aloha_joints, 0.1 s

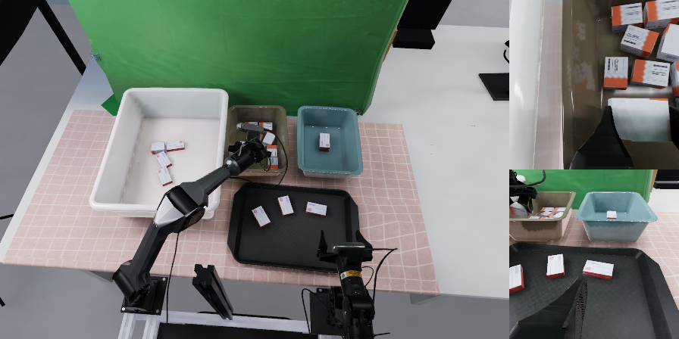R joints 1 -2 1 4 22 -4, 172 -286 139, 95 5 -31, 6 -100 1, 100. L joints -43 134 -122 31 66 -48, 473 12 104, 53 15 -83, 1 -98 -18, 52. Camera -142 -46 1029, 51 3 -86, 6 -100 1
[-0.750, 2.340, -2.135, 0.547, 1.159, -0.841, 0.52, 0.020, -0.037, 0.023, 0.076, 0.390, -0.073, 1.00]

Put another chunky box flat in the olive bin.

[-0.732, 2.398, -2.204, 0.493, 1.192, -0.833, 0.35, 0.020, -0.037, 0.023, 0.076, 0.390, -0.073, 1.00]
